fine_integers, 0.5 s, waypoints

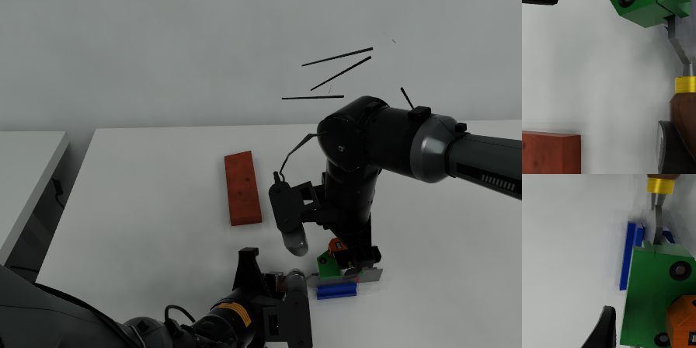R 321 -64 96, -2 0 -100, 99 16 -2, 76. L 294 27 40, 66 -42 -63, -70 -5 -71, 21. Camera 25 29 580, 67 2 -74, -2 -100 -5
32086,-6405,9562,-20206,-23846,233,7646,29393,2724,3956,-17303,19821,-12080,2094

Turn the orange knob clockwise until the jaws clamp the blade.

32252,-6407,9762,-19880,-24207,152,0,29399,2751,3953,-17324,19808,-12082,0
